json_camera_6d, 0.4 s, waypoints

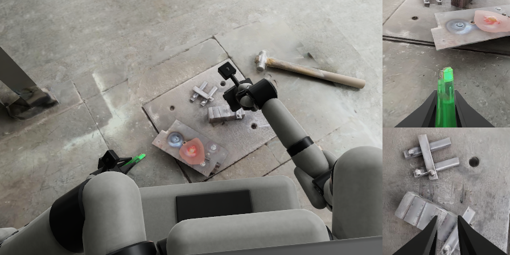R 134 -104 986, -25 -3 97, 80 -57 19, 21. L -200 115 962, 68 -37 63, 66 68 -32, 18. Camera 985, 0 -38 -92
{"right": {"position": [0.134, -0.104, 0.986], "rotation": [-0.547, -0.820, -0.169, 0.799, -0.572, 0.186], "gripper": 0.021}, "left": {"position": [-0.200, 0.115, 0.962], "rotation": [0.311, -0.636, -0.706, 0.660, 0.679, -0.322], "gripper": 0.018}}

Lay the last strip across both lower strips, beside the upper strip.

{"right": {"position": [0.168, -0.060, 0.983], "rotation": [-0.259, -0.954, -0.148, 0.956, -0.276, 0.105], "gripper": 0.022}, "left": {"position": [-0.196, 0.107, 0.965], "rotation": [0.306, -0.628, -0.715, 0.659, 0.682, -0.317], "gripper": 0.005}}
